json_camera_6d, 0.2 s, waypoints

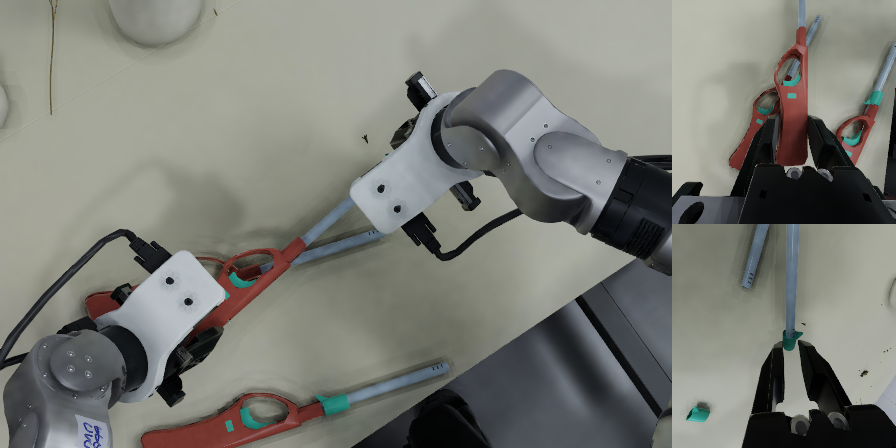R 63 -62 817, -31 4 95, -63 -76 -18, 14. L -108 76 782, 41 -19 89, 68 72 -16, 29. Camera 827, 0 -22 -97
{"right": {"position": [0.063, -0.062, 0.817], "rotation": [-0.713, 0.651, -0.259, -0.627, -0.758, -0.178], "gripper": 0.014}, "left": {"position": [-0.108, 0.076, 0.782], "rotation": [0.607, -0.668, -0.430, 0.678, 0.718, -0.159], "gripper": 0.029}}

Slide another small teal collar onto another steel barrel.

{"right": {"position": [0.060, -0.059, 0.814], "rotation": [-0.751, 0.656, -0.076, -0.635, -0.749, -0.187], "gripper": 0.000}, "left": {"position": [-0.108, 0.076, 0.782], "rotation": [0.607, -0.670, -0.428, 0.679, 0.717, -0.159], "gripper": 0.017}}
